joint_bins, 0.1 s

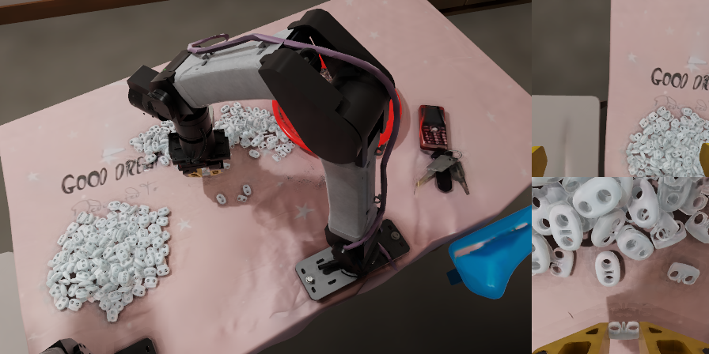R joints 32 104 67 -55 -1 50, 262 -63 32, -2 0 -100, -30 -95 1, 16. L joints 12 78 99 -83 6 11, 281 272 305, 49 0 -87, 0 -100 0, 94. Camera -120 0 699, 42 -21 -88, -44 -90 0

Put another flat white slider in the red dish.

128 128 128 128 128 128 23 128 128 128 128 128 128 255
